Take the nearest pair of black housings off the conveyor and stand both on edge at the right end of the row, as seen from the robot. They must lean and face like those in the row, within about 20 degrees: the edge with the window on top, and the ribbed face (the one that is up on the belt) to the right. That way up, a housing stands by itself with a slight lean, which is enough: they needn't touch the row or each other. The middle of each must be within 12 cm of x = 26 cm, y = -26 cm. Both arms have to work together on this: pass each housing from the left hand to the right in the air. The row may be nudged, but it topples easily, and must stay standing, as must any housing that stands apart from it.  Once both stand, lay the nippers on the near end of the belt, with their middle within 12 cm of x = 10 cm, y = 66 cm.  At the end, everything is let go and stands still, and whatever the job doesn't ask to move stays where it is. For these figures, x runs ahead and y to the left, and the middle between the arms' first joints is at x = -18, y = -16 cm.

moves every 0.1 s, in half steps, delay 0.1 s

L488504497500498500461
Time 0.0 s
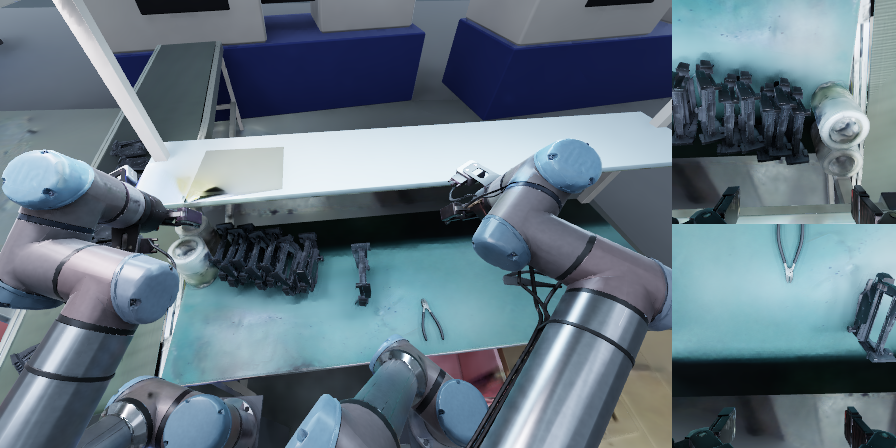C550 R579629363498588547400501494087 L407624354496587549400499494088

L474508492498496500461
L439518482496492498461
L408526474492486497490
L370538463490482495469
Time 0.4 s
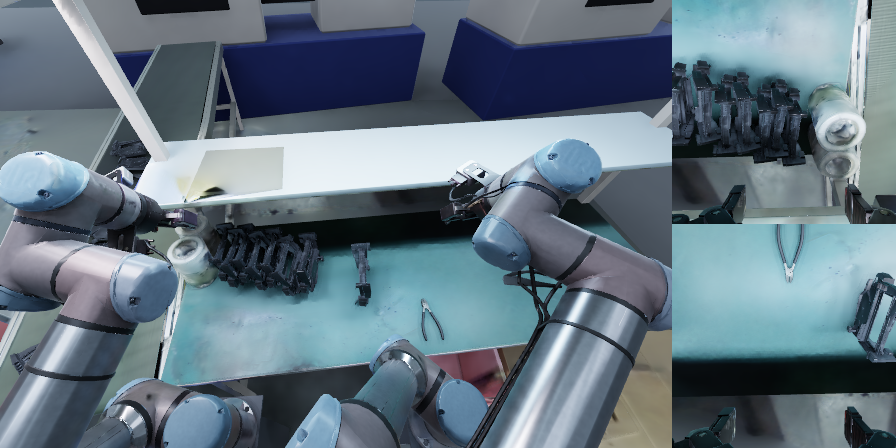C550 R579629363498588547400501494087 L404625353496587548400500492073

L343546454486476495483
L323552448486474495500
L311556444484472493500
L305560441484472493500
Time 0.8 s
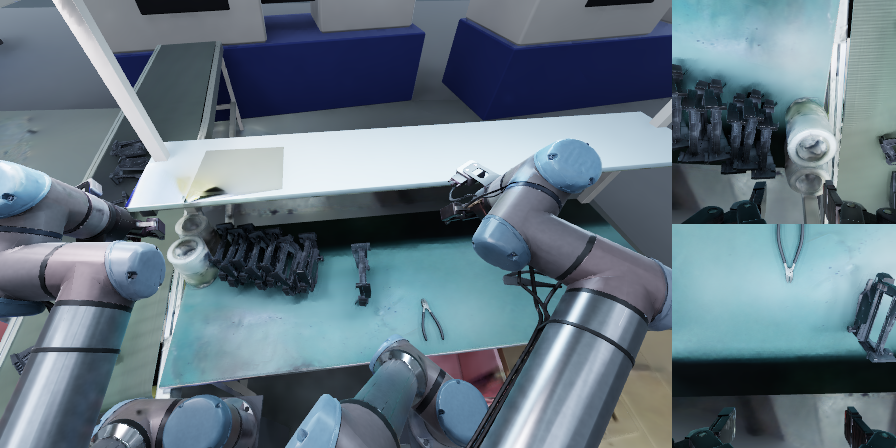C550 R579629363498588547400501494087 L386630348493590543401501483049

L302560439484472493500
L303562441486472493500
L305566441486470493500
L311576444486470493500
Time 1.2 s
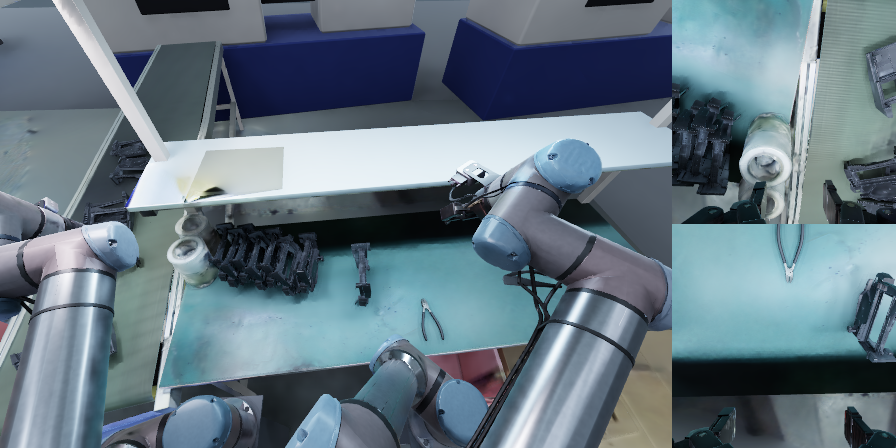C550 R579629363498588547400501494087 L363637341491593536404502472049

L317586446484470493500
L325600448484470493500
L331612451484472495500
L341626454484472495500
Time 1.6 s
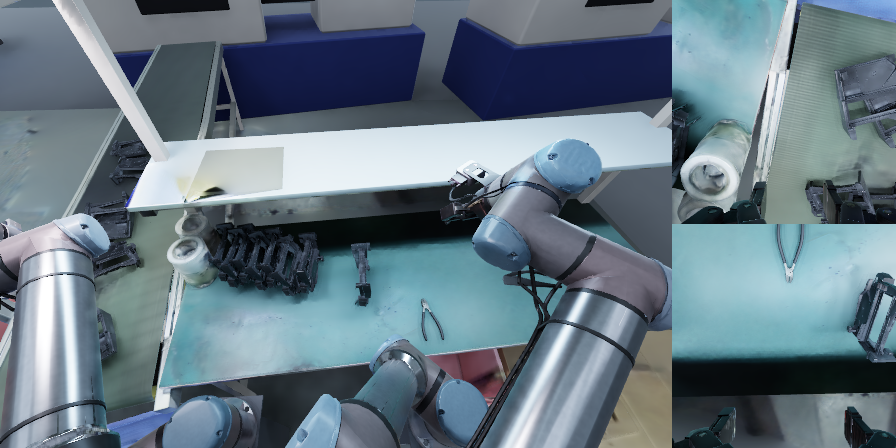C550 R579629363498588547400501494087 L341648335490595529408502460049

L347636456484472495500
L356646459484472495500
L362656461484472493500
L378662466486474495500
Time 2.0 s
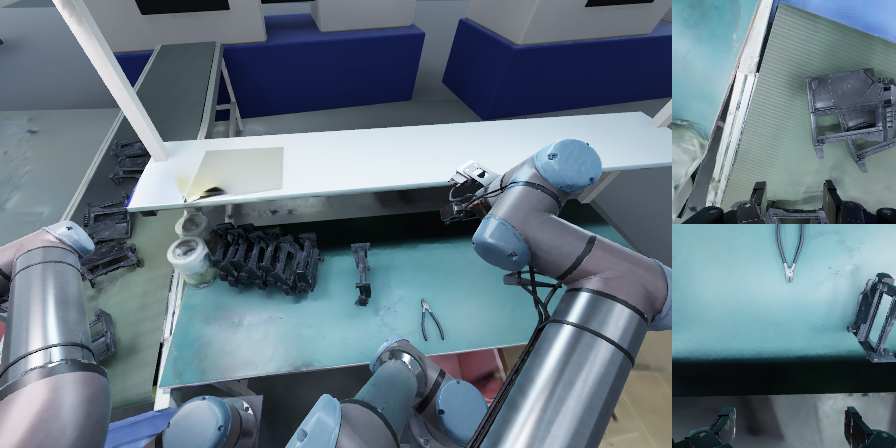C550 R579629363498588547400501494087 L322663330489597521414501449049

L394666469488476495500
L419656475490482495500
L443646480494486498500
L465616488496492498500
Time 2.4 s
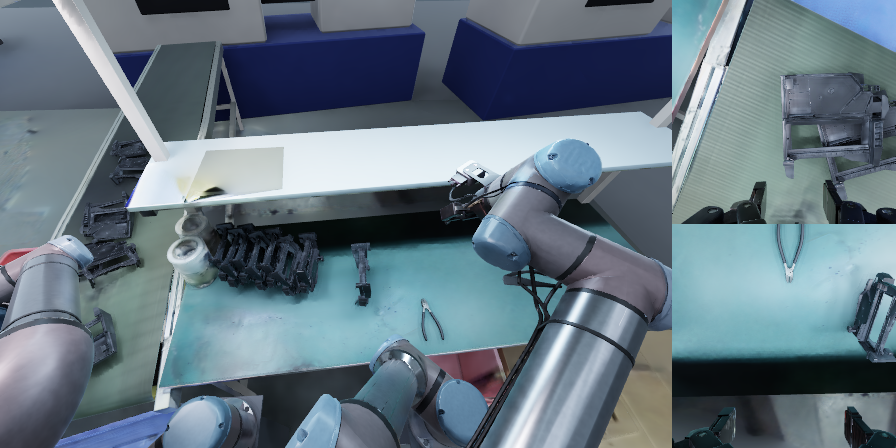C550 R579629363498588547400501494087 L309682327489598515419500441049

L481590491498494498500
L490558495
L494536496
L496520498
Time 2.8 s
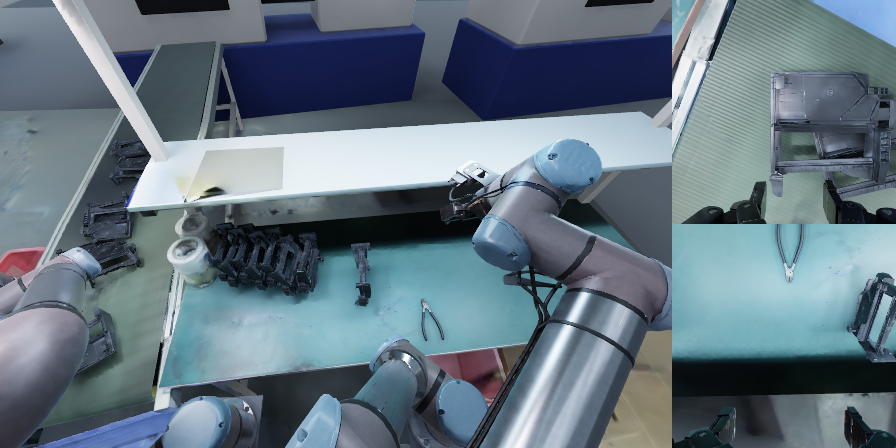C550 R579629363498588547400501494087 L306694326489598514421500439049

L498512498
L500506498
L500504498
hold
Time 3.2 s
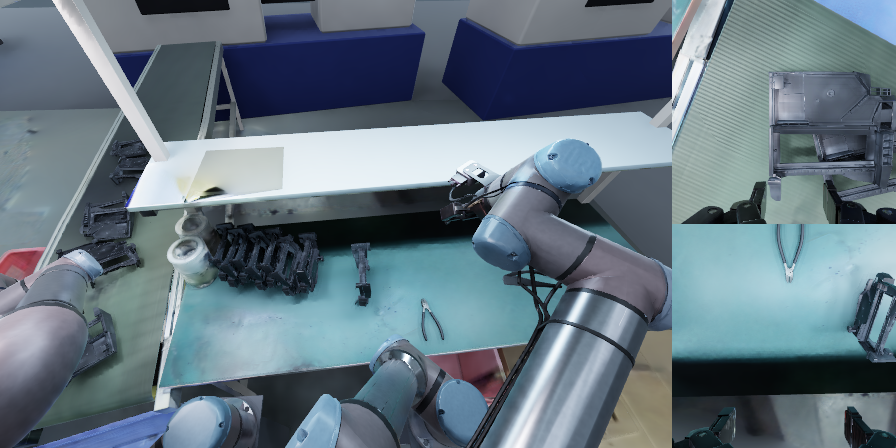C550 R579629363498588547400501494087 L305695325490598514421500439049

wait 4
L502510504498500498500
L506522506494500496500
L513552511489500489500
L521578517483500483500
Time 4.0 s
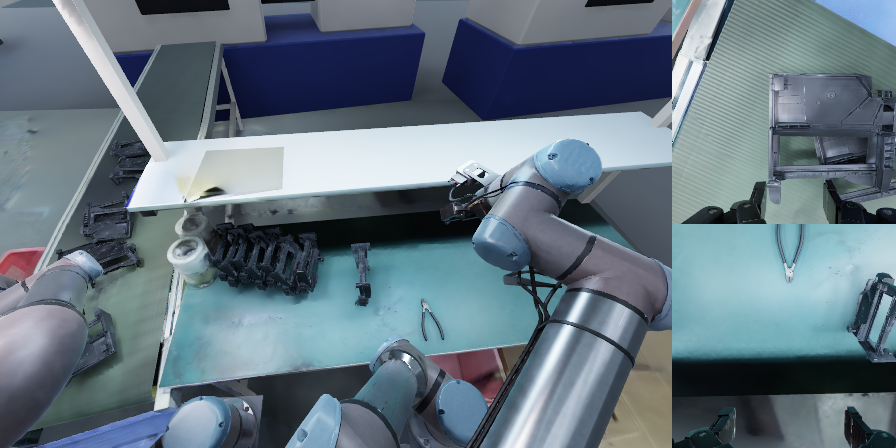C550 R579629363498588547400501494087 L306697325491599513421501438049

L525604522479500479500
L527622522477500478500
L521620517481500483500
L517612513487500487500
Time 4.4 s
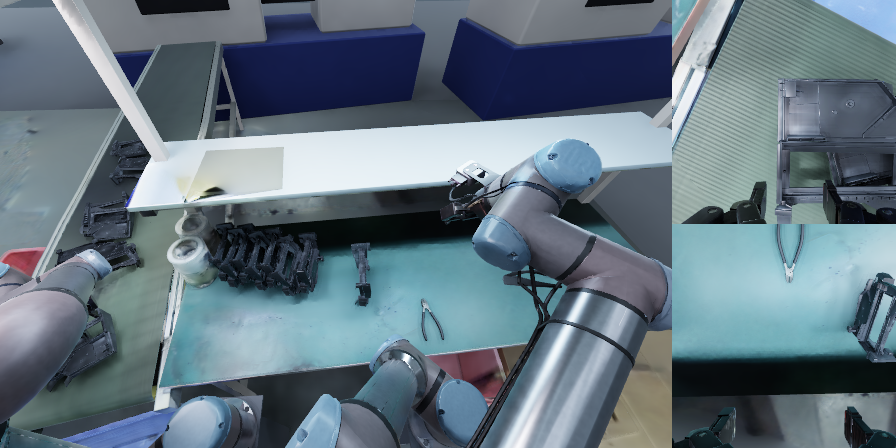C550 R579629363498588547400501494087 L308709327498600505422502438049

L511594509491502491500
L508578507496502496500
L506566504
L504554504
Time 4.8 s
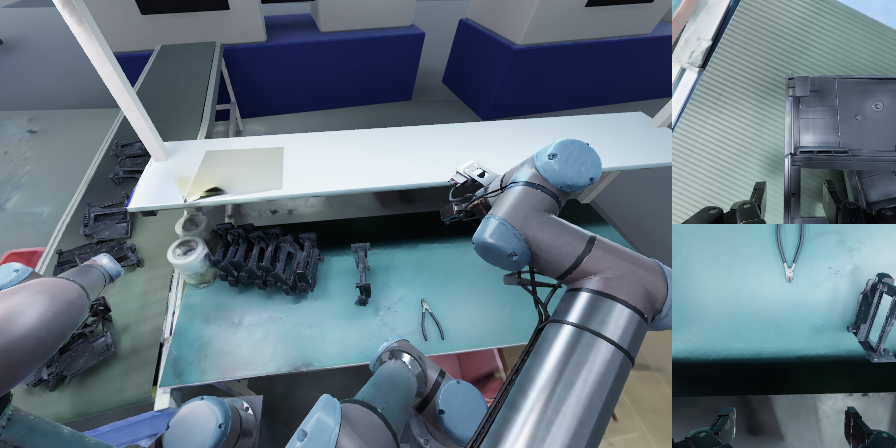C550 R579629363498588547400501494087 L310721328503600501422503438049

L504542502
L502532502
L502520502
L502512502
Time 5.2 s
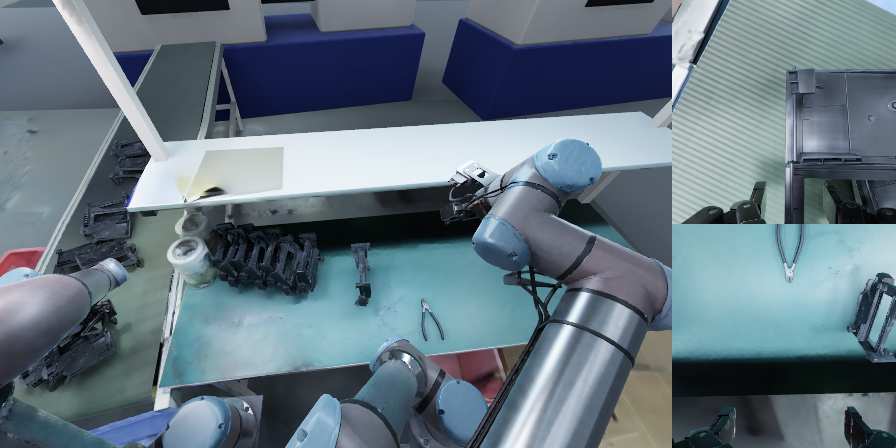C550 R579629363498588547400501494087 L310726329503600501422503438049

L502506502
hold
hold
hold
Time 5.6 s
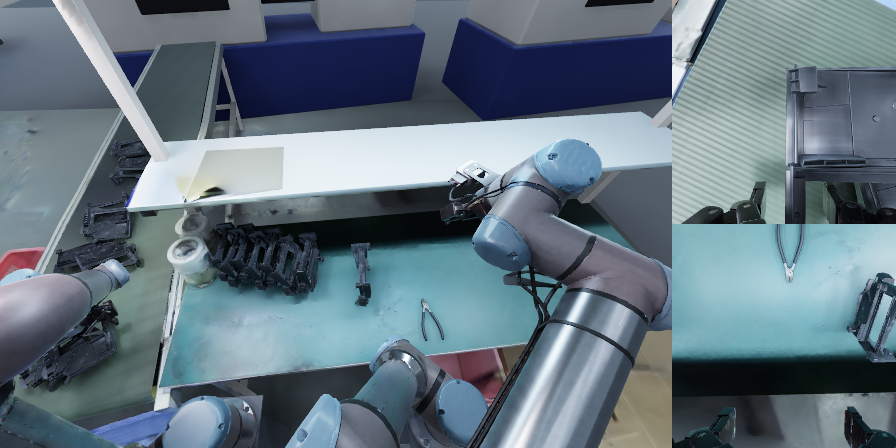C550 R579629363498588547400501494087 L310727329503600501421503438049

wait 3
R500500500500500500463 L500498500500500500460
R500500500500500500463 L498498500500498500460
R500500500500500500463 L498498500500498500460
hold
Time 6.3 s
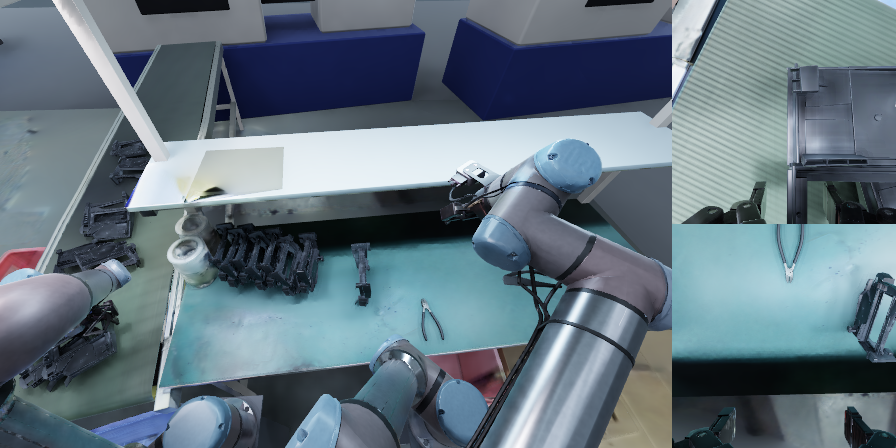C550 R579629363498588547400501494083 L310727329503600501421503438045

R500500500500500500471 L498498500500500500460
R500500500500500500486 L498498500500500500474
L500498500500500500485
L500498500500500500485
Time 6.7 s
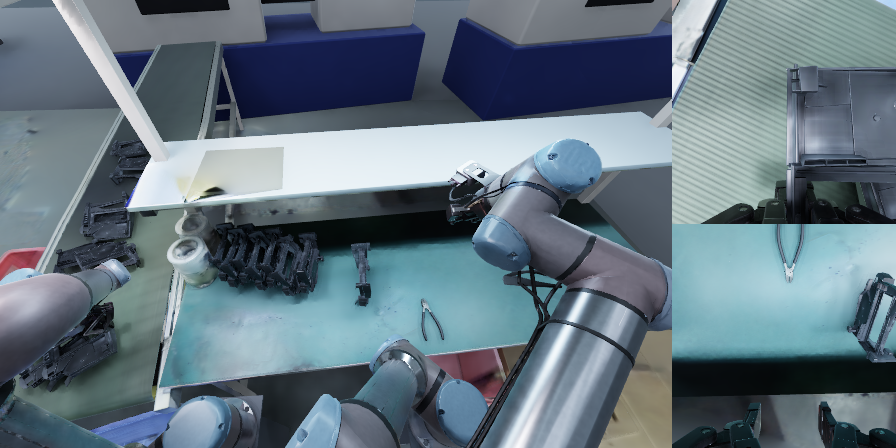C550 R579629363498588547400501494050 L310727329503600501421503438016

L500492500500500500485
L500486500
L500464500
L500442500
L504408498500504498490
L510380497502506498490
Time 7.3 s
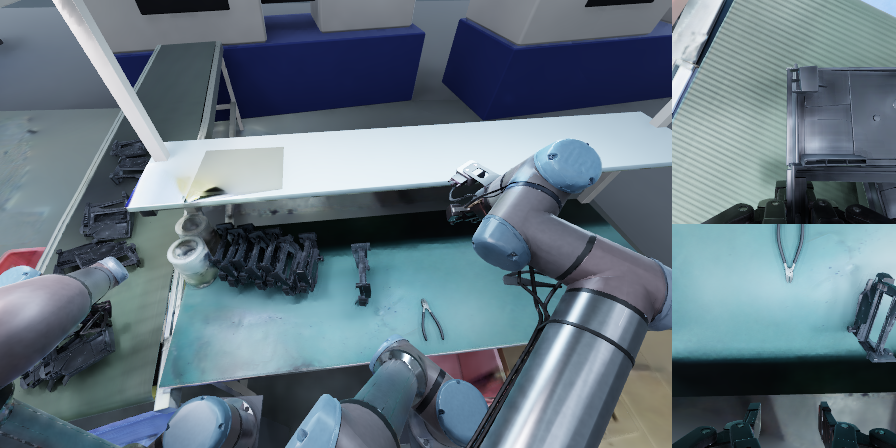C550 R579629363498588547400501494050 L310724329503600501421503438016

R490500497502494500500 L520350493504512496490
R480500495504488500500 L531328490504518494490
R451498487508470501500 L547312485509526491490
R425498479512454501500 L559302480509532489490
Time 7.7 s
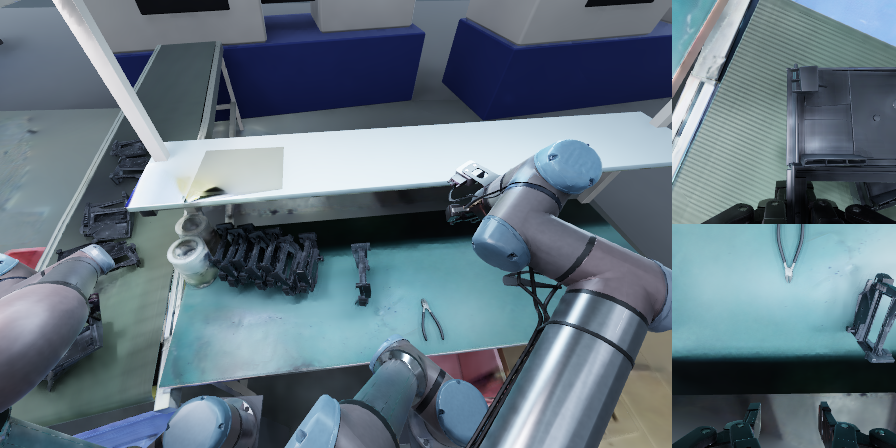C550 R578628362497588547400501492050 L312707328505600502419505442016

R396496471518436501500 L576302475513542485490
R372496464522422501500 L590304470515552483490
R356494461526412502500 L607308465519562479490
R347494456528406502500 L619314462522570475490
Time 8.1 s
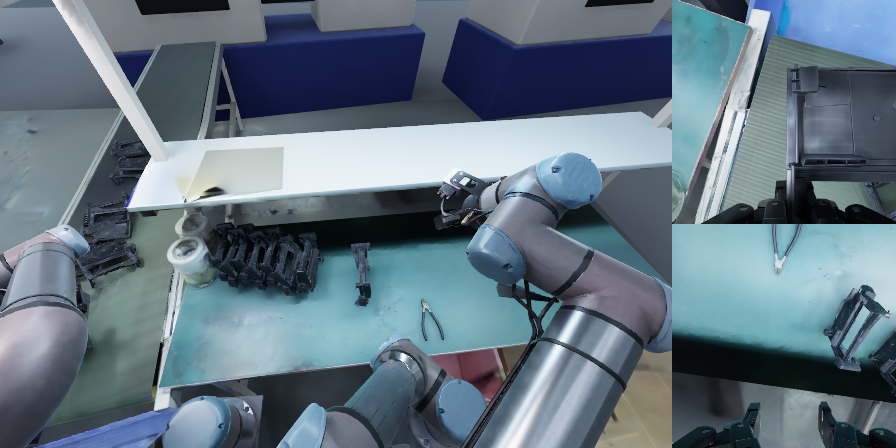C550 R566628359485585550405502468050 L321683326511599505411513456016

R343492456528404502500 L629320460524574473490
R341492454528402502500 L635324459524578471490
R341492454528402502500 L641336459526580472490
R339492451528402502500 L645344459526582470490
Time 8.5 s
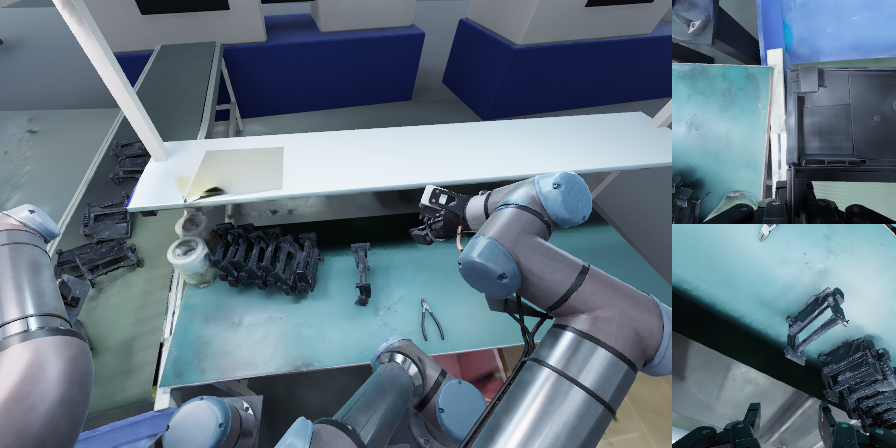C550 R548628354464579549425506434050 L335661321524597509404525487015

R339490451530402502500 L651362460526584470490
R339490449530402504500 L657376462528586470490
R341492450528402504500 L665396467528588468490
R341492450528400504500 L670412469528588468490
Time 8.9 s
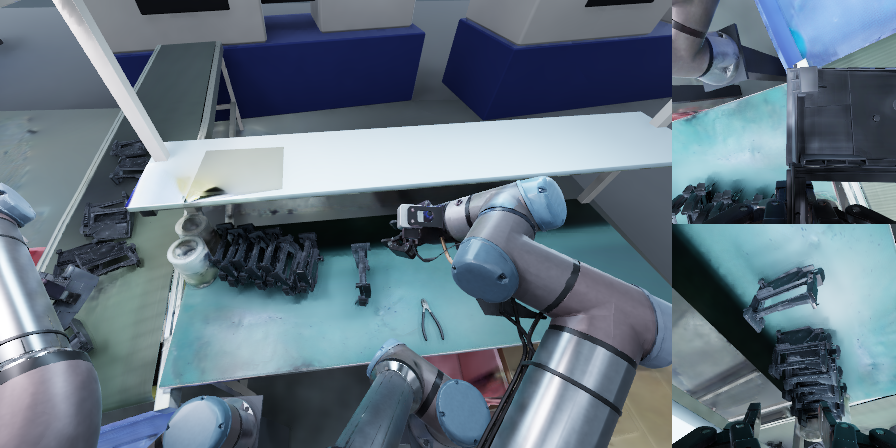C550 R528627348445574539458515411050 L353644316539592508410537523015

R341492450528400502500 L676432471528590468490
R341494450528400502500 L682448474528590468490
R341494450528400502500 L688468474528592468490
R341494450528400502500 L692484476528592466490
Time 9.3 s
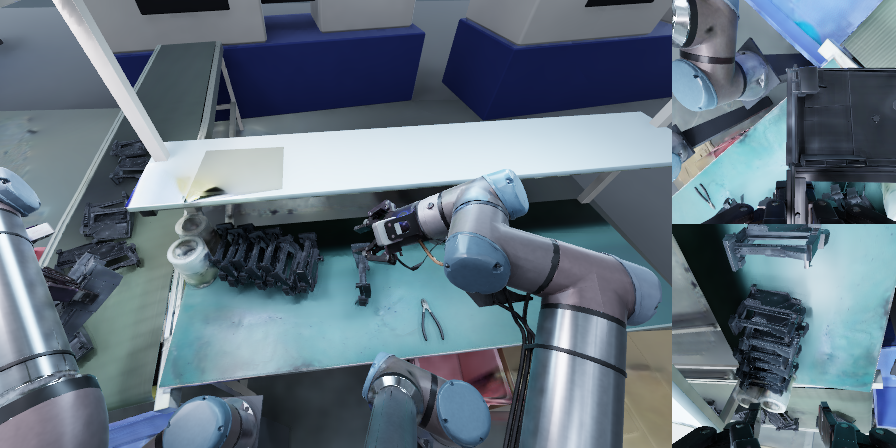C550 R509626342431570521497526403050 L374635313553585501431543558015

R341494448528400504500 L696498477528594466490
R341494448528400504500 L698508477528594466490
R341494448528402504500 L700514479528594466490
R341494448528402504500 L700516477528594466490
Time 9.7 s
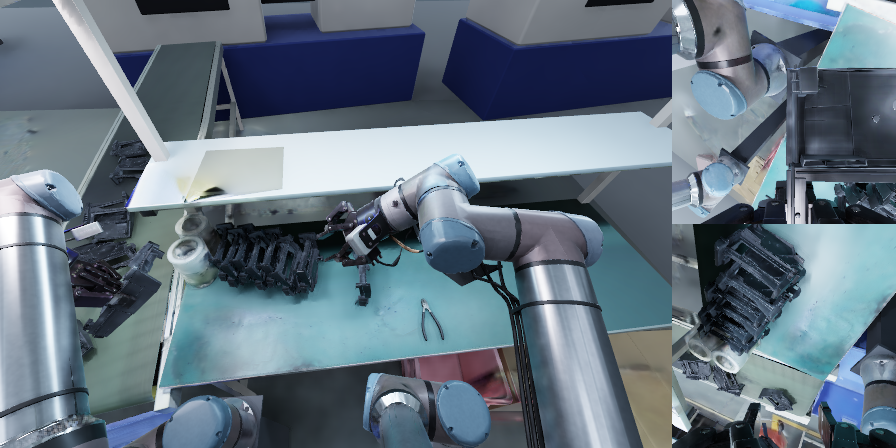C550 R490625336426568499536537414050 L398633311562577488465541584015

R351496452526408502500 L702518477528594466490
R363496455524414502500 L700518477528594466490
R390498463520430501500 L688518478526588468490
R414498472516446501500 L676518479524582470490
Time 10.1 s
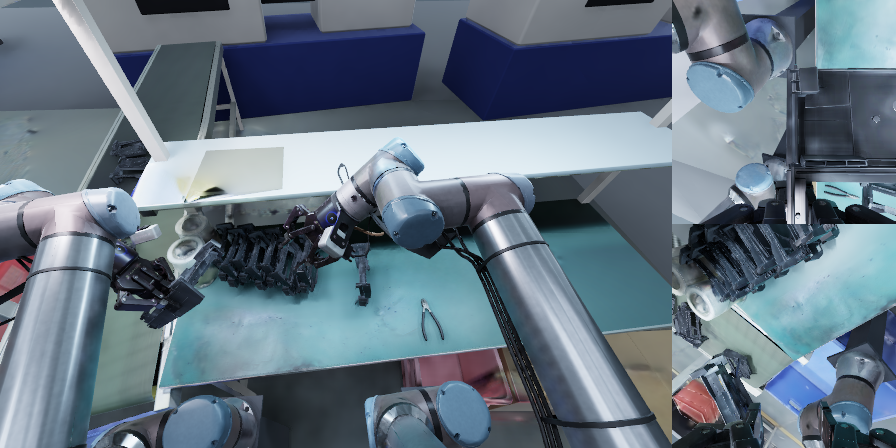C550 R472624331430568478564545438050 L422635309564571471506533594015

R443500482510464501500 L639514483520566475490
R467500490506478500500 L609512487515552481490
R482500495504488500500 L571508491509534489490
R490500497502494500500 L543506493507520492490
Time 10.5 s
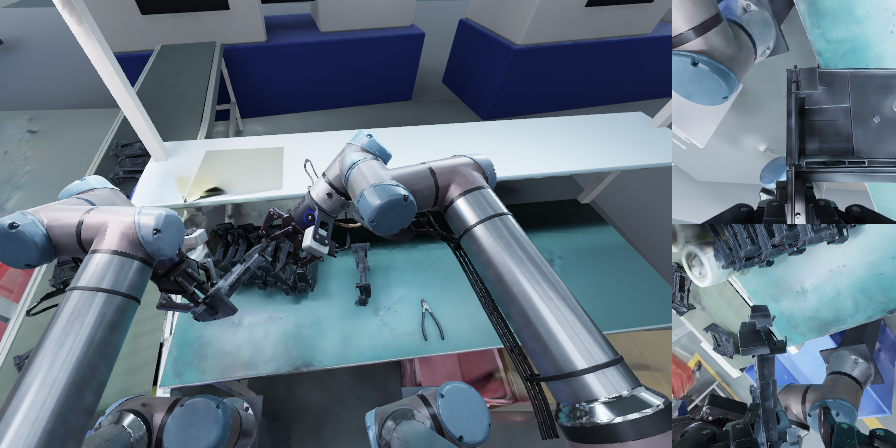C550 R464624328435569469574548453050 L440637307562567459536522591015

R496500498 L522504495502512496490
L512504499502506498490
L506504498
L504502500
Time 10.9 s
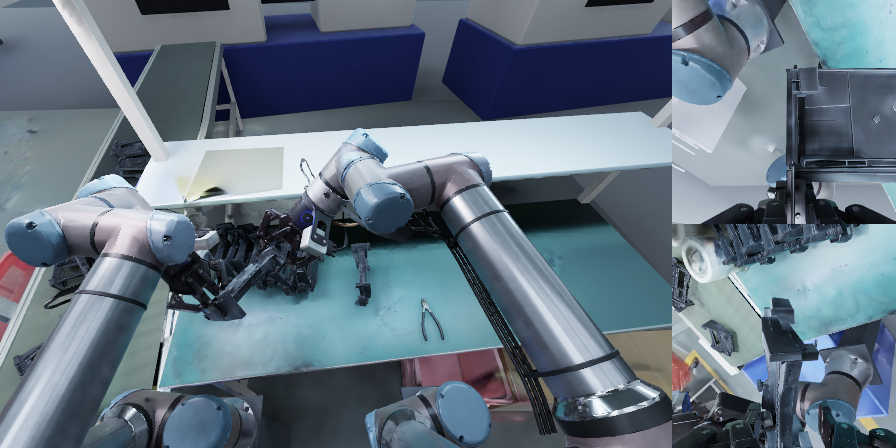C550 R463624328435570468575549455050 L444637306560567456543520588015

hold
hold
hold
hold
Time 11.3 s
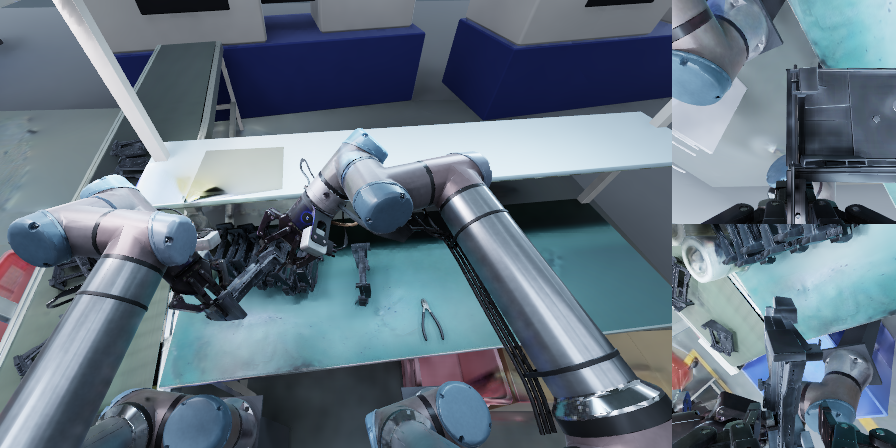C550 R463624328436570468575549455050 L444637306560567456543519588015

hold
R494506498
R490512493
R477526486498502500500
R465540480
R456548475
R450556473
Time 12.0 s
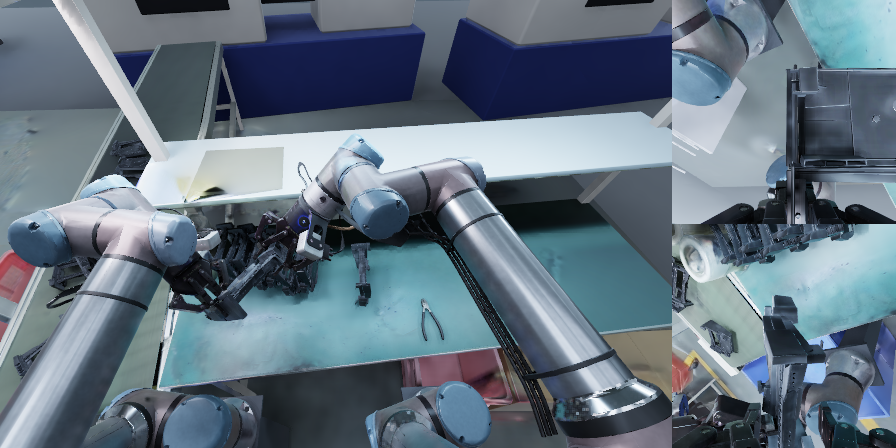C550 R461627327435570469575549454050 L444637306560567456543519588015

R452554473
R456550475
R465540480
R473530484
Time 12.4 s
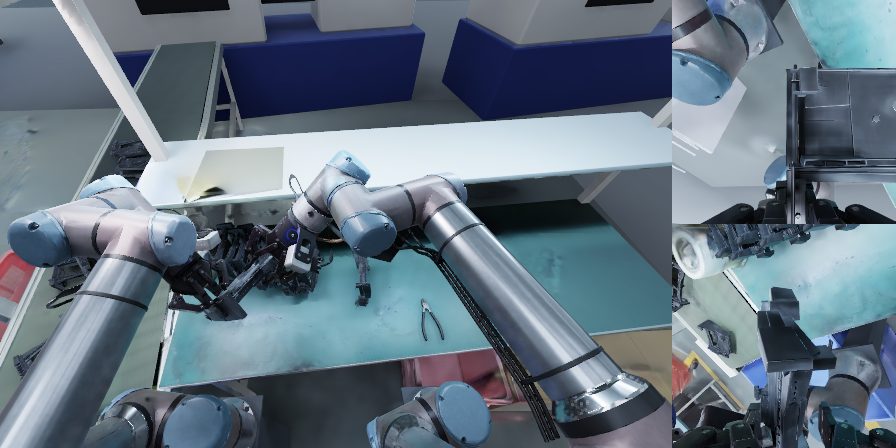C550 R455633324435570469574549454050 L444637306560567456543519588015

R483520489
R488512493
R494508496
R496504498
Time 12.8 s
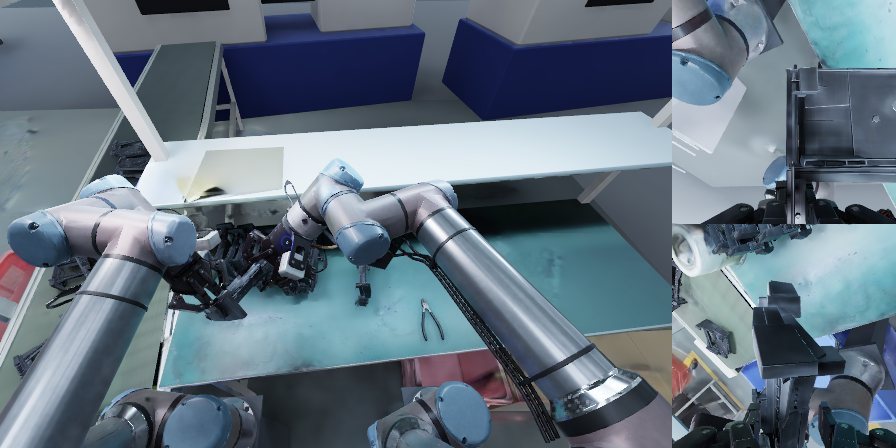C550 R453636322435569469574549454050 L444637306560567456543519588015

R498504498
hold
R500502500498502500460
R500500500498502500460
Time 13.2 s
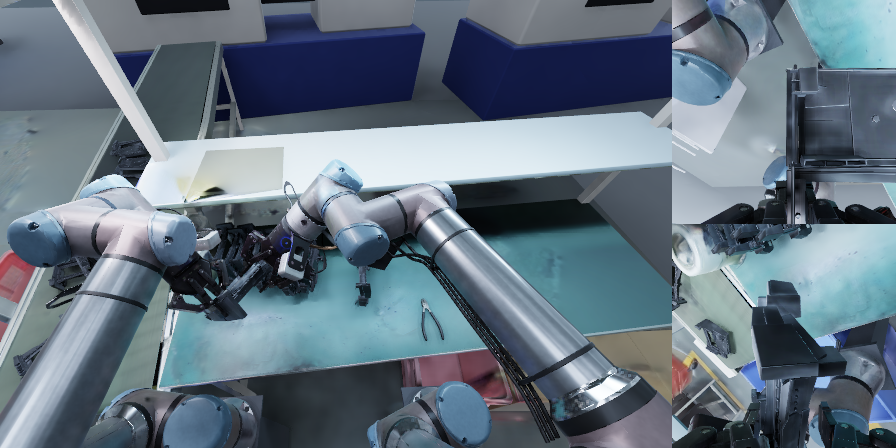C550 R453636322435569469574549454050 L444637306560567456543519588015

R500500500500502500460
hold
R500498500500500500460
R502498500500500500472
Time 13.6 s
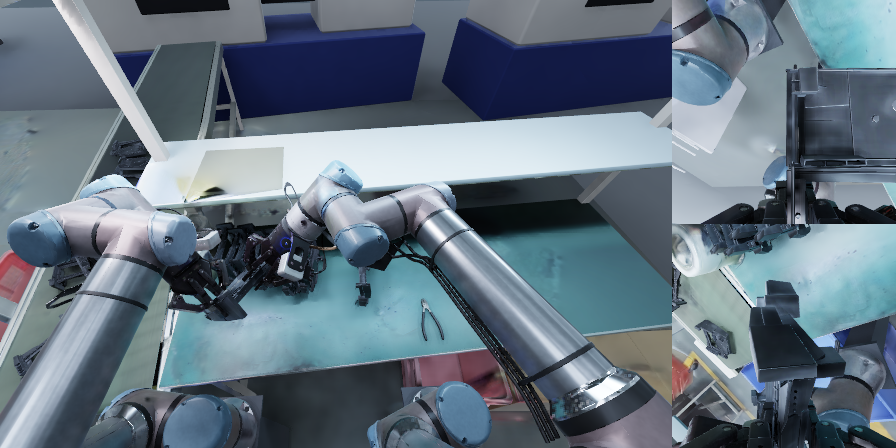C550 R452636322435569469574548453022 L444637306560567456543519588015

R502498500500500500483
R502498500500500500483
R500498500500500500483
hold
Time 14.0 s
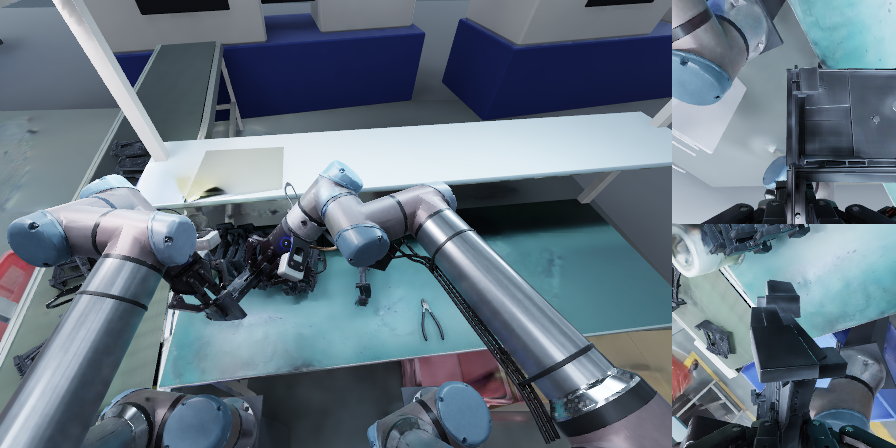C550 R453636322435569469574548453017 L444637306560567456543519588015

hold
L498500500500500500534
L498500500500500500534
L498500500500500500534
L498500500500500500534
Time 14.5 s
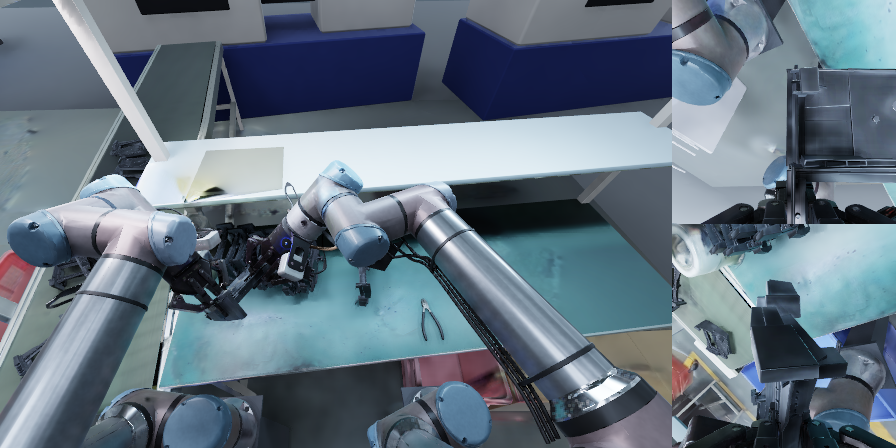C550 R453636322435569469574548453017 L444637306560567456543519588017

L494496504500500500530
L490490507500500500515
L477474517
L464460526
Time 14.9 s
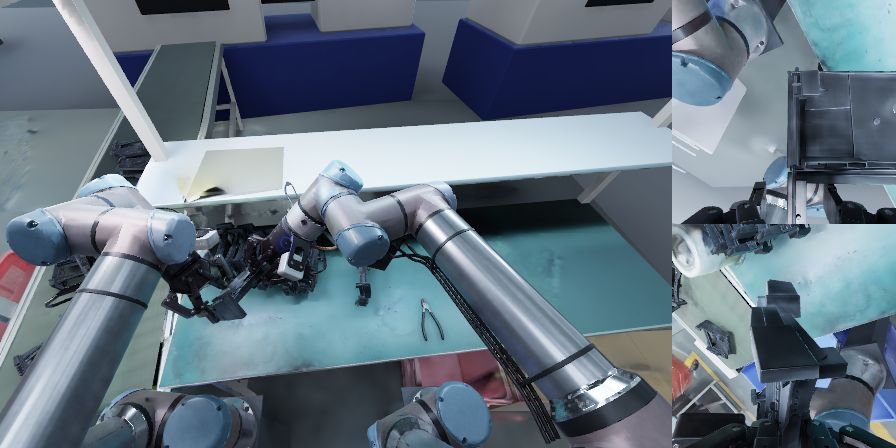C550 R453636322435569469574548453017 L443637306560567456543519588049

L444448534498494502500
L427440541496490504500
R504500502498506500490 L409448540491476507500
R508500507496512500490 L393458535487464511500
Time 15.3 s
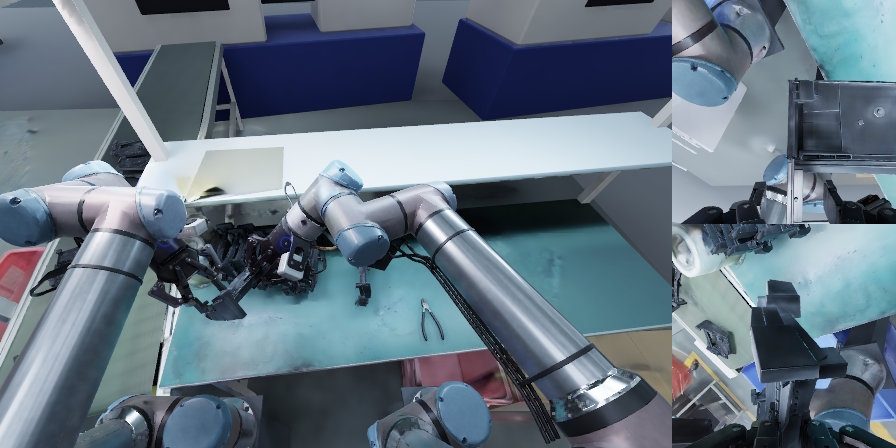C550 R452636322435569469574548453017 L437631310561567457541520589049

R519502515490528499490 L378476526483448517500
R529500522486544499490 L366492519479434521500
R540502531480564499490 L359504513476424525500
R548502537474578498490 L353514508472416526500
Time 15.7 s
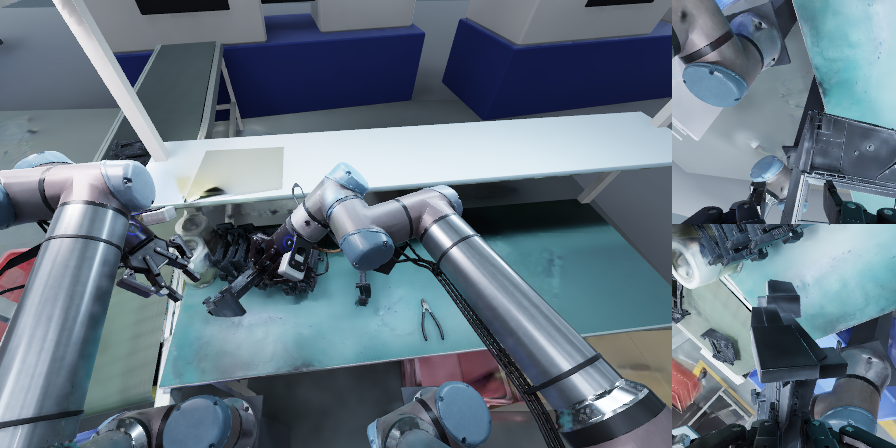C550 R454636323432568473569546444017 L423628314564568465522528593049

R555502542470588498490 L349518506472412526500
R559502546468594498490 L347522506472410528500
R561502546468596498490 L345522504472410528500
R563502548468598498490 L345522504470410528500
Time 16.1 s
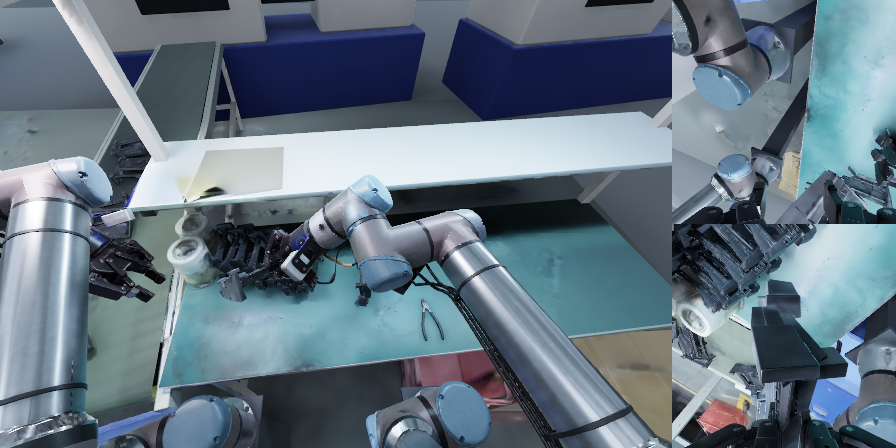C550 R460636328427567490545537419017 L405629315566572480485539591049

R563504548468598498490 L343524504470408528500
R563504548468598498490 L343524504470408528500
R563504548468598500490 L341528506472410528500
R563504550468598500490 L341532506472410528500
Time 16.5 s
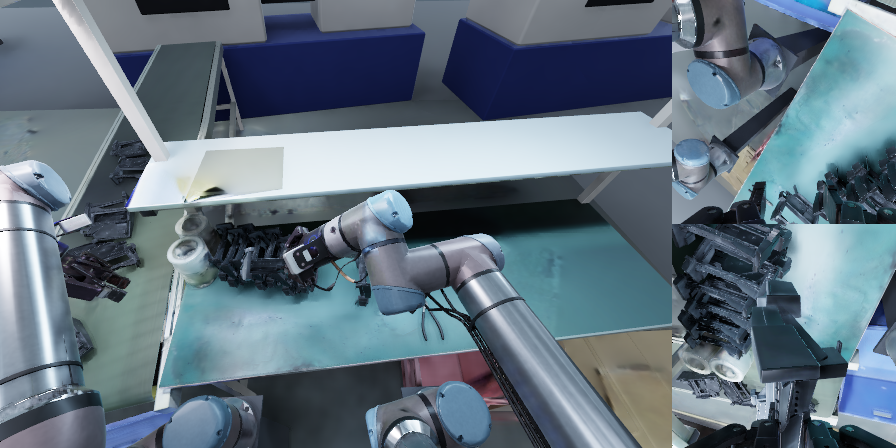C550 R468637334428568511509524403017 L387632316562579495448545572049

R563508554468598500490 L339538508472412528500
R560510556468598498490 L339546508472412528500
R558514562468598498490 L337556511472414526500
R556518566468600498490 L337564513474416526500
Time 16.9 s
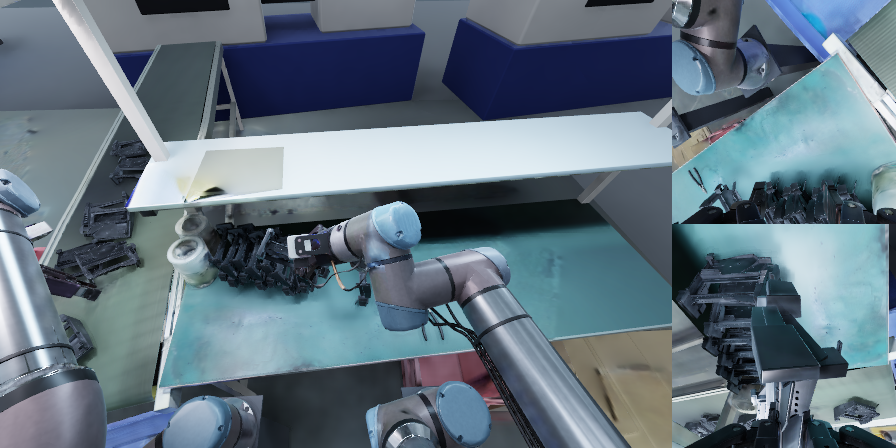C550 R475638340437572529469511405017 L368637317551586506421544542049

R551524572468600498490 L335578515474418526500
R549526577468600498490 L335588517474420524500
R547532583470600498490 L334600519474422524500
R542536587470598498490 L332610521476424523500
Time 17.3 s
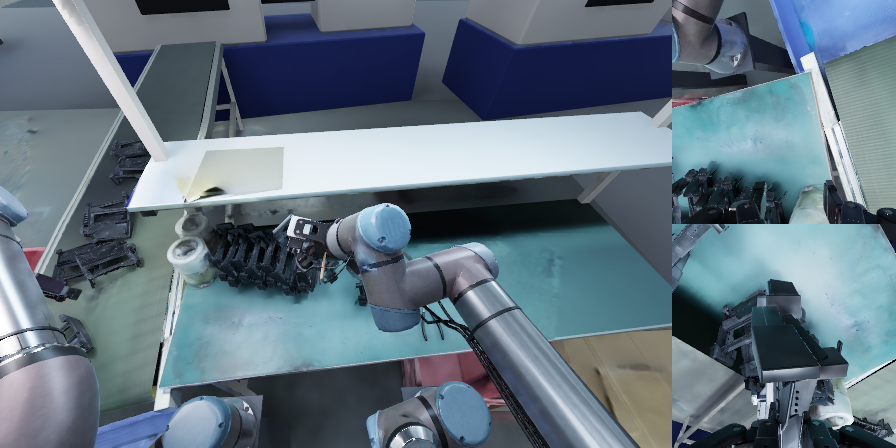C550 R481641349453578542434499425017 L348645318538592512408538508049

R540542593470598498490 L332618523476424523500
R538546595470596498490 L330626525476426523500
R536556593472592498490 L330630525476426523500
R536566591472588498490 L330634525476428523500
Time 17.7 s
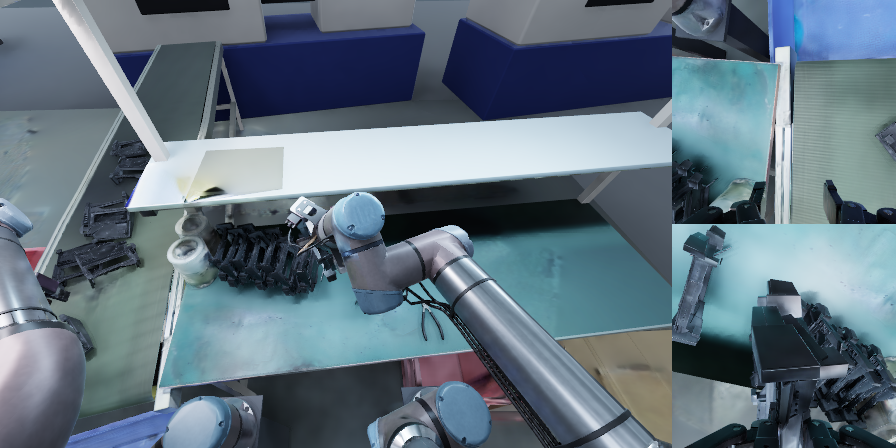C550 R486646359472584546409492458017 L327659321525596513407528475049

R533586580476574498490 L330636525478428523500
R531602570480564499490 L332636525478428523500
R530628556486546499490 L336636525478430523500
R529646546490534499490 L340634526478432523500
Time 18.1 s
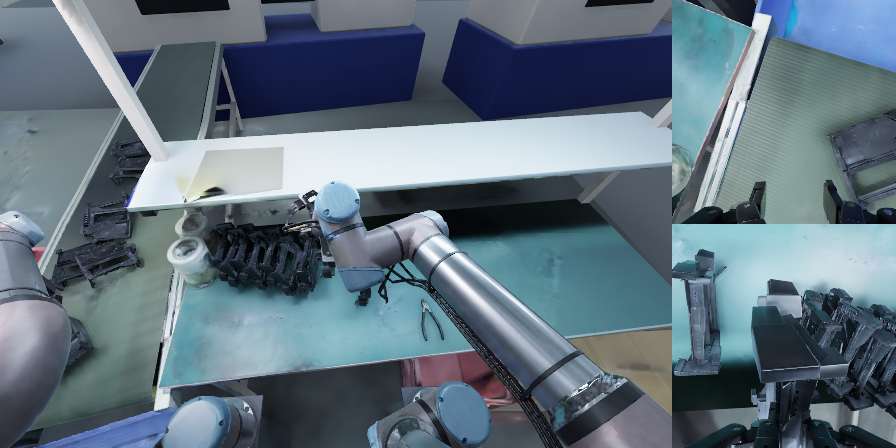C550 R490655369487589544401490491017 L307675324513599509417515446049

R530664536494522500490 L360638523483442519500
R528674528496512500490 L380642520485450517500
R527668520498508500490 L413638514489464511500
R523662514 L439632510491474509500
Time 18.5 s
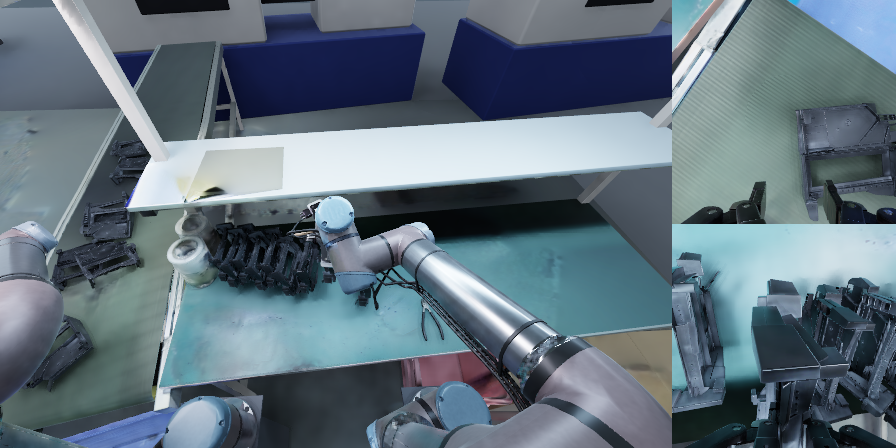C550 R493674374492590542401490502017 L289692327503600502433504426049

R519638509 L464608506496484506500
R516616505 L482586503498490502500
R512586503 L492558501
R510562501 L498536500
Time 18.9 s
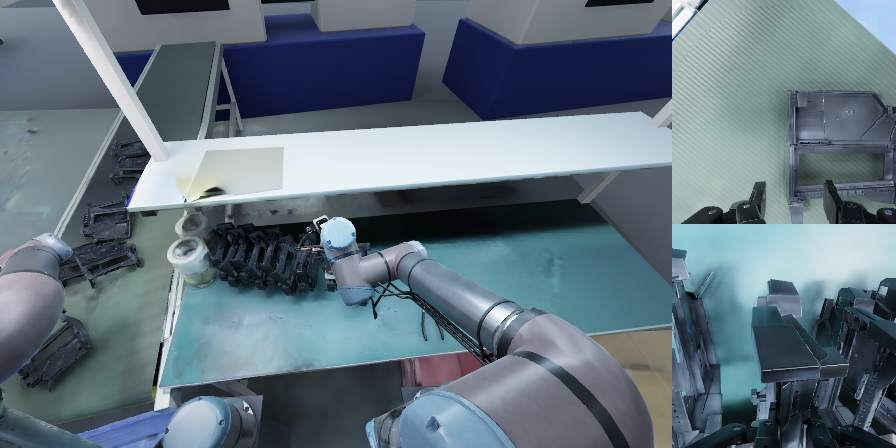C550 R495691376492591542401490503017 L284705328500600500439500421049

R506538500 L500520500
R506522500 L500510500
R504512500 L502506500
R504506500 L502504500
